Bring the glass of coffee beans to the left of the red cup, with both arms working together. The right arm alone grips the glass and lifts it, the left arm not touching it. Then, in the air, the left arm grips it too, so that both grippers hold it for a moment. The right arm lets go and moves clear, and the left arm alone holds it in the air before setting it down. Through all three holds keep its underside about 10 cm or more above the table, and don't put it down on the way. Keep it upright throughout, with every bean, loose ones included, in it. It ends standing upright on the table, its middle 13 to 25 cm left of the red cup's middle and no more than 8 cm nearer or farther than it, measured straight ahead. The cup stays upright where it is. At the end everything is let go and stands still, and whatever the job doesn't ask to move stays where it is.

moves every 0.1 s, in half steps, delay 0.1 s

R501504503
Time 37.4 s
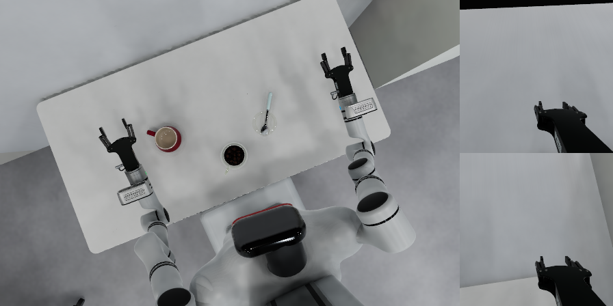C588 R583779346470488595594511532062e593744247 L413761285465469588591509540063e452741193

R503508503
R516500509493498515500
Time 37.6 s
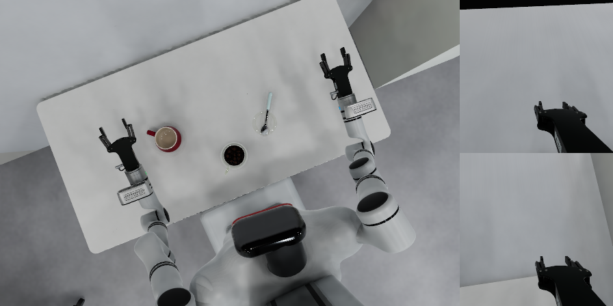C588 R582780346470488595594511532062e594744248 L413761285465469588591509540063e452741193

R529492515485496527500
R501492496485484508500
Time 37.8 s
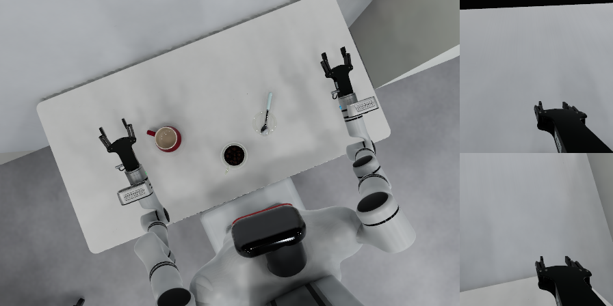C588 R584780347469489595592520532062e598742250 L413761285465469588591509540063e452741193

R489494488491486495500e588440540
R480484477492480491500e573438534
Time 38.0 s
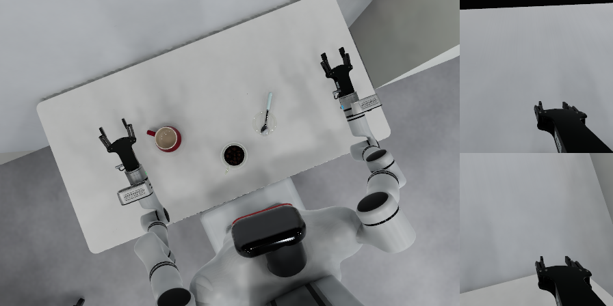C588 R582781346465494593590524536062e605737254 L413761285465469588591509540063e452741193

R466490468488472486500
R455492463486468483500
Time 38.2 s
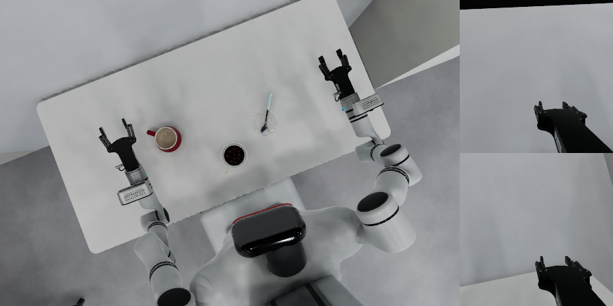C588 R579780343457499590588522543062e612731257 L413761285465469588591509540063e452741193

R458488468486470483500
R454492467485470483500
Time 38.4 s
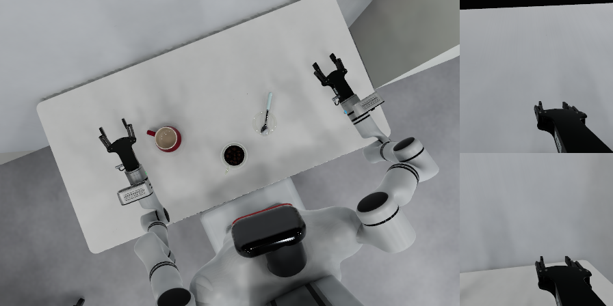C588 R573780339447506584584520551062e617723261 L413761285465469588591509540063e452741193

R454492467485470483500
R452492466485470483500
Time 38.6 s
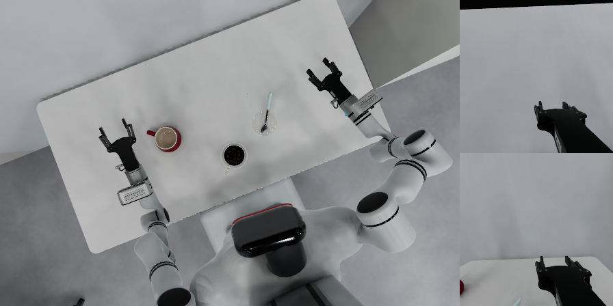C588 R568780334438515577579519559062e620716265 L413761285465469588591509540063e452741193

R450494465485472483500
R450492467483472480500
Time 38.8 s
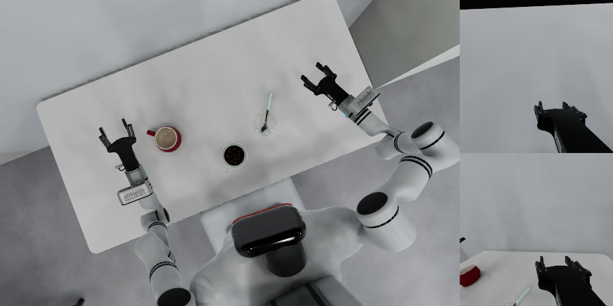C588 R563780330432524569573519566062e621708269 L413761285465469588591509540063e452741193

R448494465483472480500
R448492467484474478500
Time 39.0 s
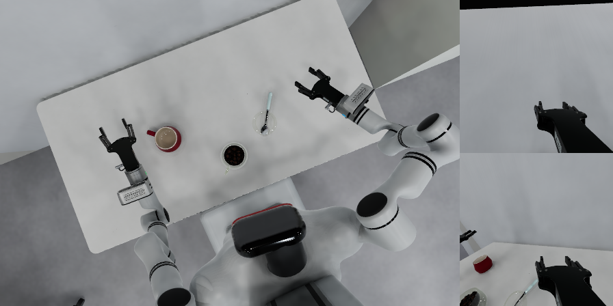C588 R557781325427533560568519571062e621701273 L413761285465469588591509540063e452741193

R446496464482474477500
R446494466484474478500
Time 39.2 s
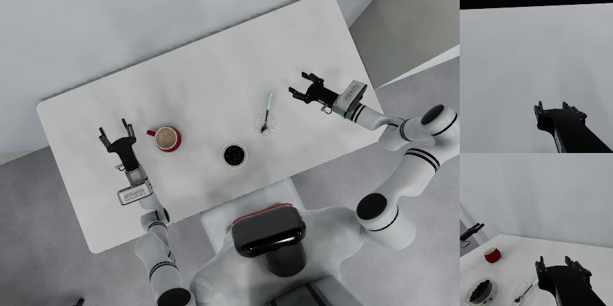C588 R552781321425543550562519576062e619693277 L413761285465469588591509540063e452741193

R446496466484476476500
R445498462483478476500
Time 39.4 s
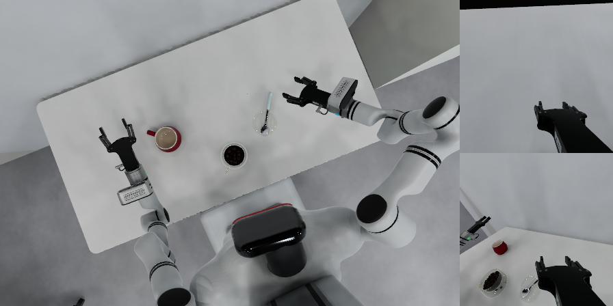C588 R547781317425552540557520580062e615685280 L413761285465469588591509540063e452741193

R445498462485480474500
R446498460487480475500
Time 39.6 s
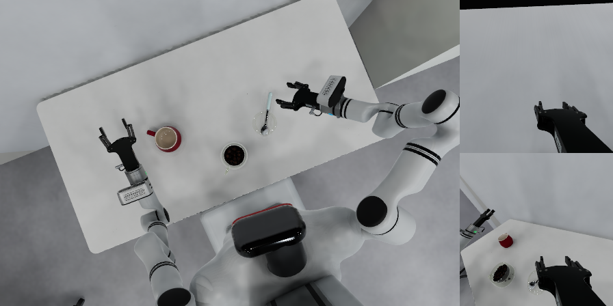C588 R541782312428562531553520582062e611679282 L413761285465469588591509540063e452741193

R446500458487480475500
R447502456488482473500
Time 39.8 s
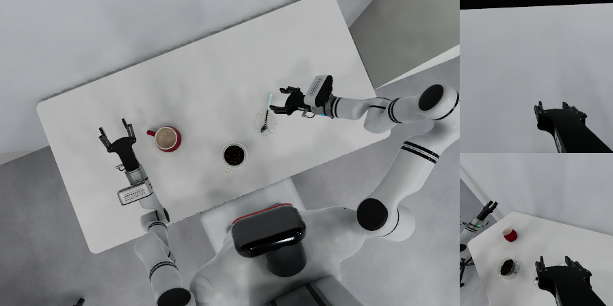C588 R536783307432570523549521585062e606673284 L413761285465469588591509540063e452741193

R447504454491482474460
R447506450491484474460
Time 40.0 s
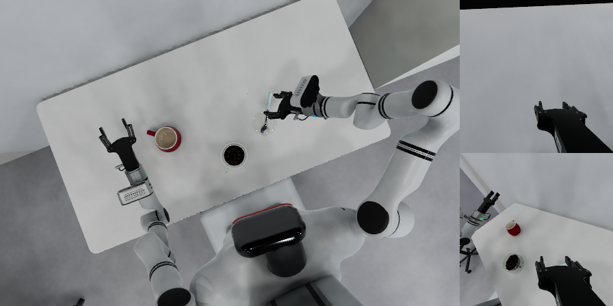C588 R532783303438577516546520586056e600669285 L413761285465469588591509540063e452741193

R450508446493486475471
R451508443495486475490
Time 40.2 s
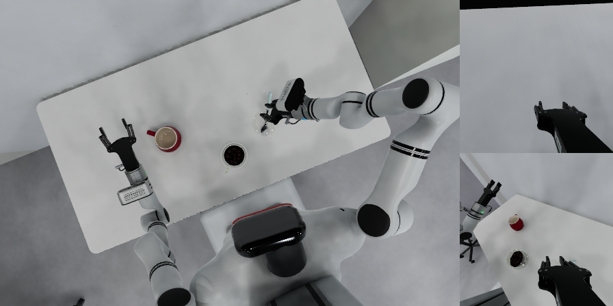C588 R527784298445583510543518588027e593666286 L413761285465469588591509540063e452741193

R454510441497488476500
R443506440502486480500
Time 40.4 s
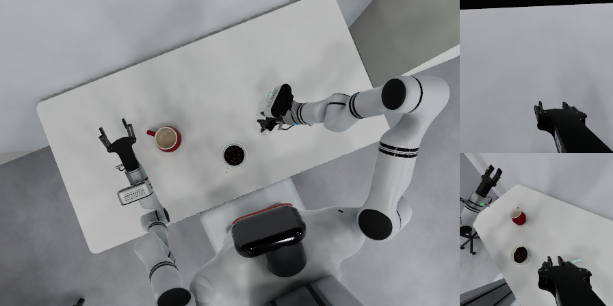C588 R524786292454588507542515589021e580662286 L413761285465469588591509540063e452741193

R449508436504486482500
R457512436505488485500
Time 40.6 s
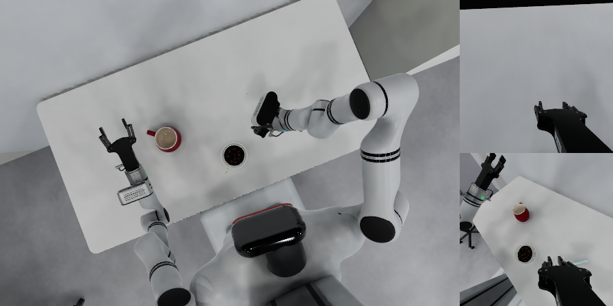C588 R519787287460591506540512591021e564659283 L413761285465469588591509540063e452741193

R475508459503492490500
R482508465504492493500
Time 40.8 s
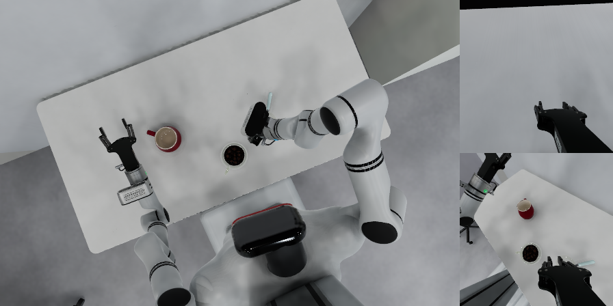C588 R516788281464593506538509592021e552658277 L413761285465469588591509540063e452741193

R486508466504494493500
R483508461504494493500
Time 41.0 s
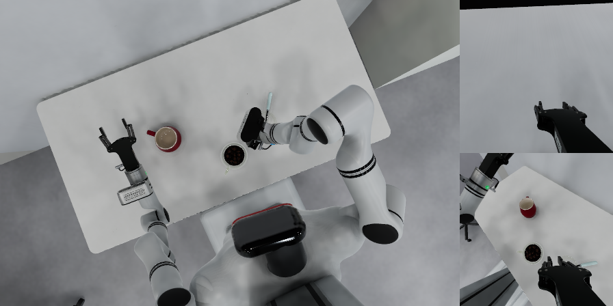C588 R514789278466594507536506593021e546657273 L413761285465469588591509540063e452741193

R488508473504496493500
R492506479504496495500
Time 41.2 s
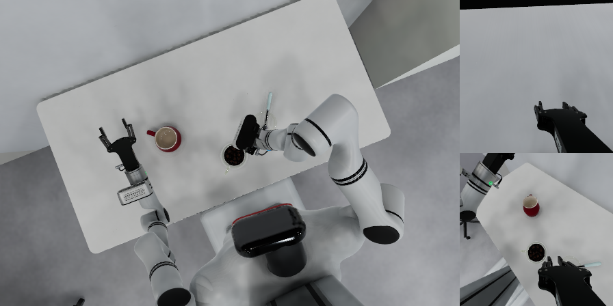C588 R513789275468594508535504594021e540658269 L413761285465469588591509540063e452741193

R493504481
R495504484503498499500
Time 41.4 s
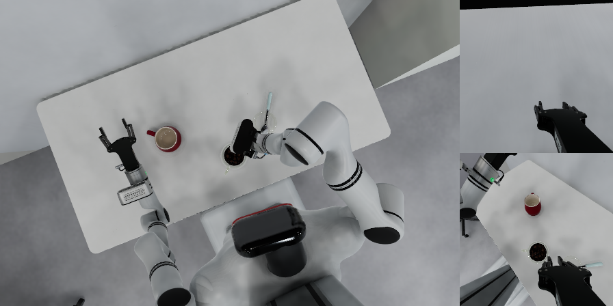C588 R512790273469595508534503594021e536658265 L413761285465469588591509540063e452741193

R494504486
R496504486503498497500
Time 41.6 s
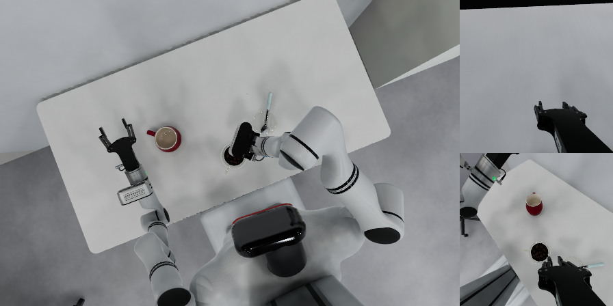C588 R511790271469595509533502594021e534658263 L413761285465469588591509540063e452741193

R494504486
R496502486
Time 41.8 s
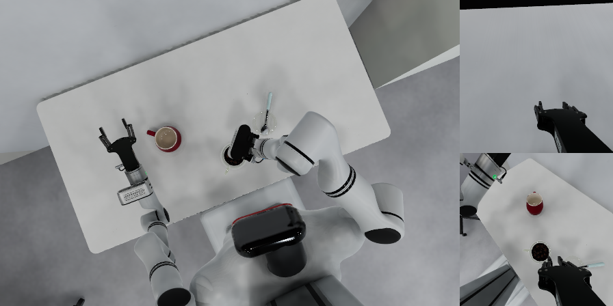C588 R511791270470595510533501594021e532659261 L413761285465469588591509540063e452741193

R498502493
hold
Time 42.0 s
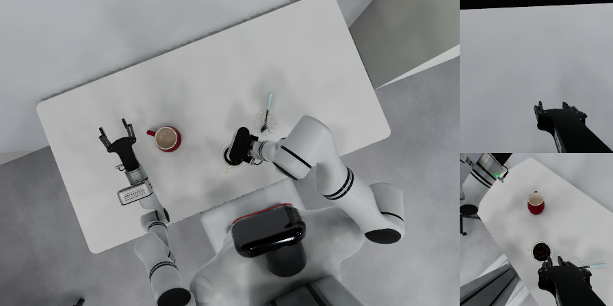C588 R511791269471595510533500594021e531659259 L413761285465469588591509540063e452741193

hold
hold
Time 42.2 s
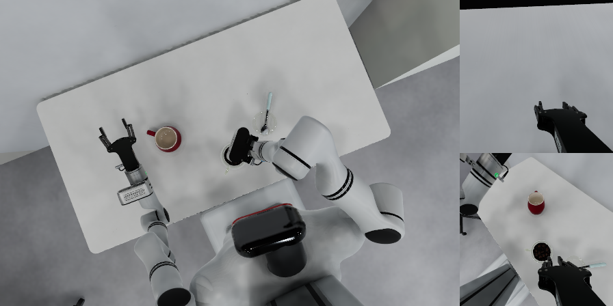C588 R510791269471595510533500594021e531659259 L413761285465469588591509540063e452741193

hold
R496522507
R491542514
R494552511
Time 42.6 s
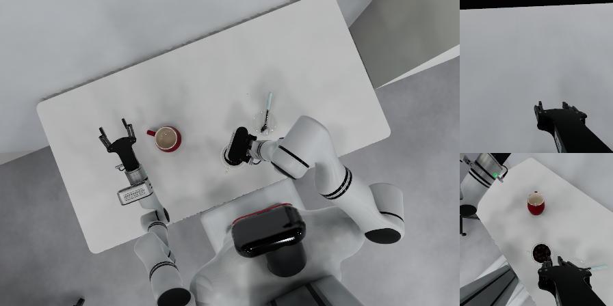C588 R509793270470595510533500594021e530661260 L413761285465469588591509540063e452741193

R498550508
R498542506
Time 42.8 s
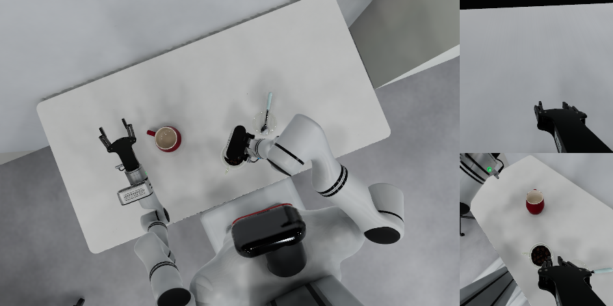C588 R508798272470595510533500594021e529666261 L413761285465469588591509540063e452741193

R501528504
R501522503
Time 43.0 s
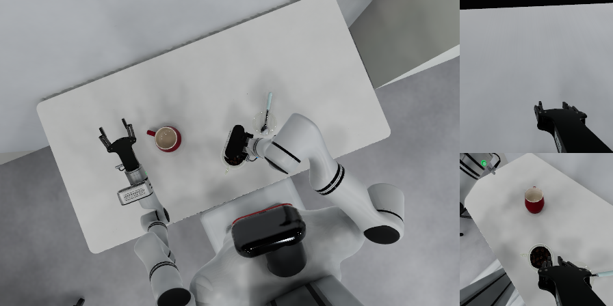C588 R507802272470595510533500594021e528670262 L413761285465469588591509540063e452741193

R499522502
R499520502
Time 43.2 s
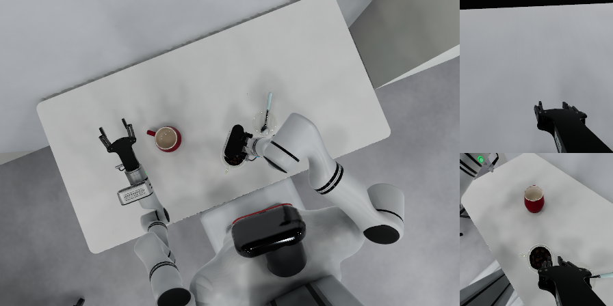C588 R507804272470595510533500595021e528672262 L413761285465469588591509540063e452741193

R501518503
R501516503
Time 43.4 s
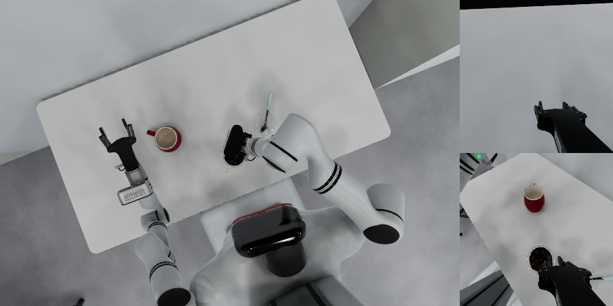C588 R506806273470595510533500595021e528674263 L413761285465469588591509540063e452741193

R502516501
R501516503
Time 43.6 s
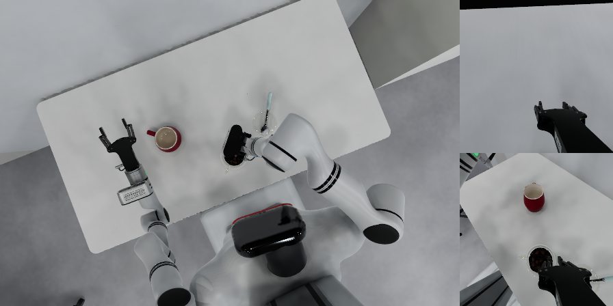C588 R506807273470595510533500595021e527675263 L413761285465469588591509540063e452741193

R501510503
R504504501
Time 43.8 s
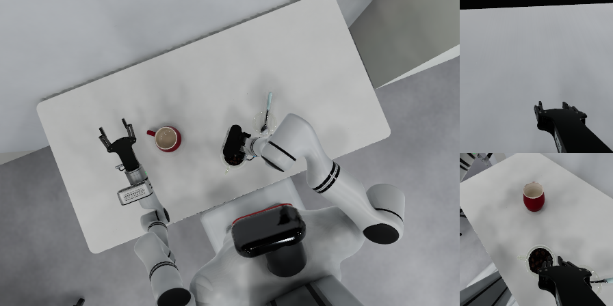C588 R506808273470595510533500595021e527676263 L413761285465469588591509540063e452741193

R504502501
hold
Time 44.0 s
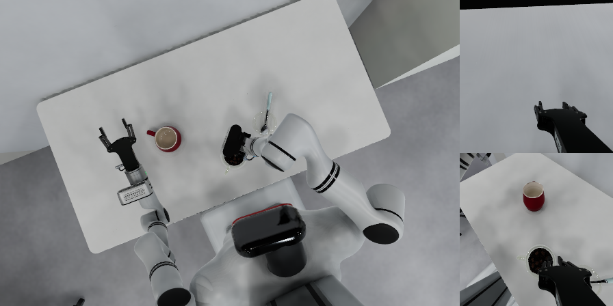C588 R506809273470595510533500594021e527676263 L413761285465469588591509540063e452741193

hold
R504506501
R502508501501498498500
R502506501501498498479
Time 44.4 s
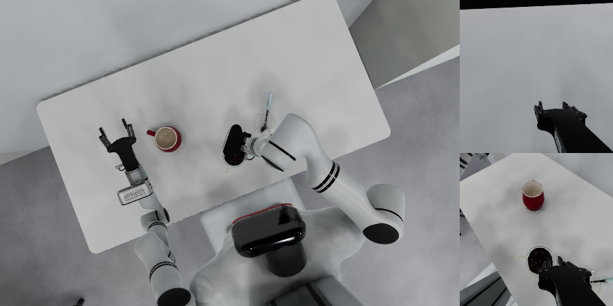C588 R506809273471595510533500595021e527677263 L413761285465469588591509540063e452741193

R500502500500500500479
R501502498500500500490
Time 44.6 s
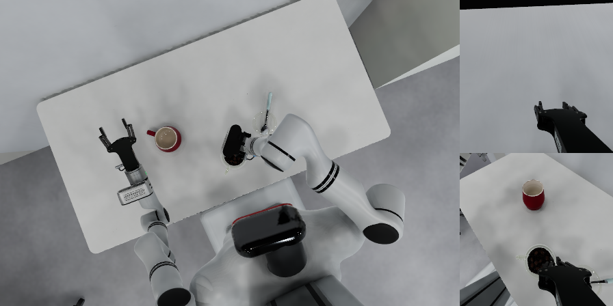C588 R506810273471595510532500595009e527677263 L413761285465469588591509540063e452741193

R500500500500500500493
R501500498500500500493
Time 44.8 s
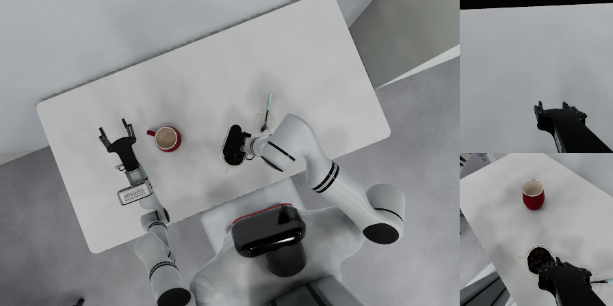C588 R506810273471595510532500595008e527677263 L413761285465469588591509540063e452741193

R501500498500500500493
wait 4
R499476502 L510506501493504502500
R499454504 L520512504485506501500
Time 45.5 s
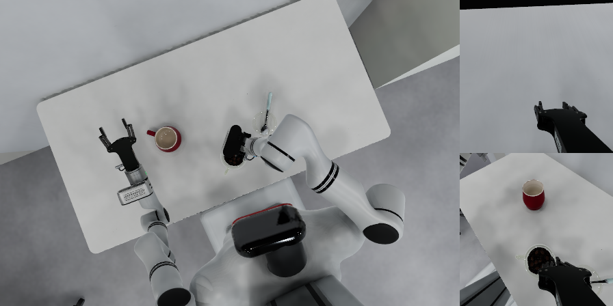C588 R507809273471595510532500595008e527676263 L414761286465470589592509539063e450741192

R488434511 L523520501474510502500
R485426514 L531526501467512506500
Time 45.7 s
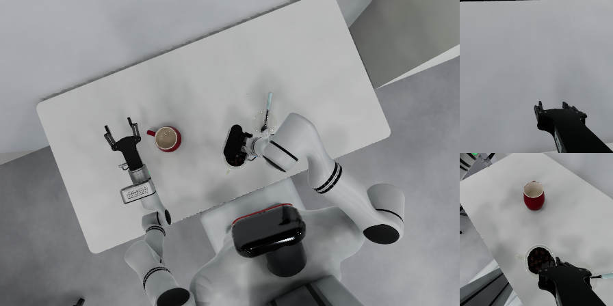C588 R507804273472596509532500595008e528672263 L417763287468475592593513536063e444739186

R481424521 L537530503465512506500
R477426526 L539534504463510503500
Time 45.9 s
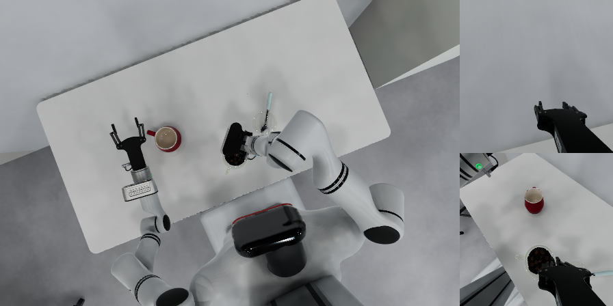C588 R506797273472596509532500595008e531665263 L422766288473486595594519529063e437736179

R474432536 L545532504463510503500
R472438542 L549528503464510501500
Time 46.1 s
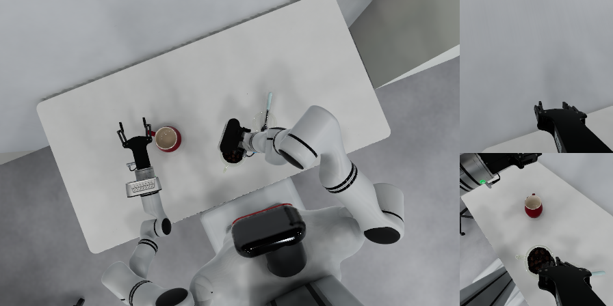C588 R505791276472596509532500595008e535659265 L427769289477499597594524523063e433733175

R466446554 L554520496465512497500
R465454558 L557514491466516494500
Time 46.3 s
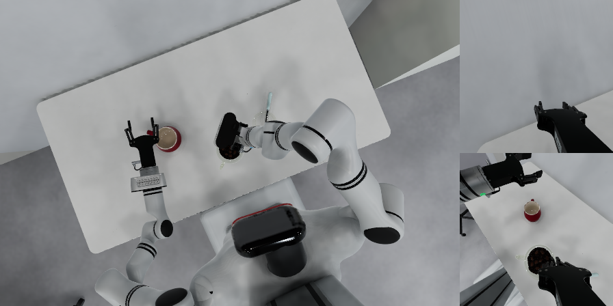C588 R501785279472595509531500595008e541655268 L433771289481511597595528516063e430730171

R465468562 L555506486467520492500
R467476563 L554500483470522490500
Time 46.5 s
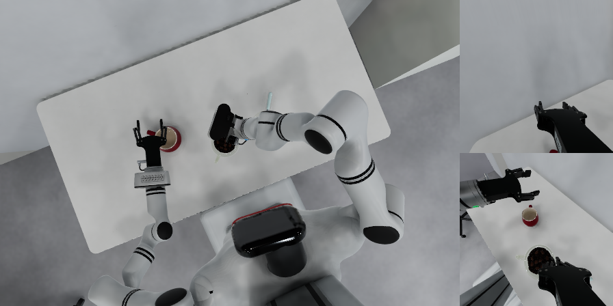C588 R497781285471595510531500595008e546654272 L440773288487523596596527506063e427726169

R467486565 L550494482472522489500
R467492565 L550492482472524489500
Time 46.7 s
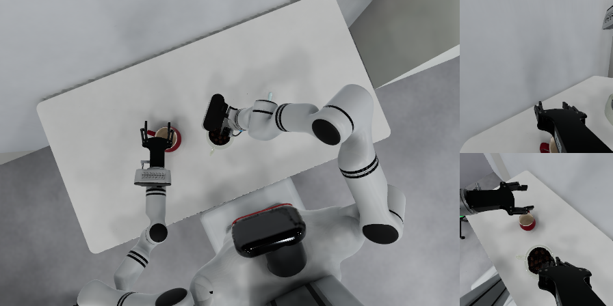C588 R493779291471595510531500595008e549657275 L446773286496534594597524495063e422720169

R468498561 L548488482472524489500
R470500555 L545486485476524490500
